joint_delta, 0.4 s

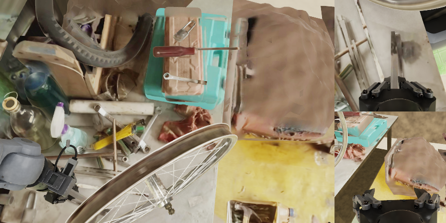R joints -117 71 72 135 23 -33 -37, 297 -343 133, 77 19 -61, 26 -97 3, 90. L joints 120 50 -38 -113 -39 7 20, 319 268 12, -5 -13 -99, -95 31 1, 17. Camera 211 -10 911, 40 5 -91, 12 -99 0

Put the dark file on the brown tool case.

L477499503496496496516483
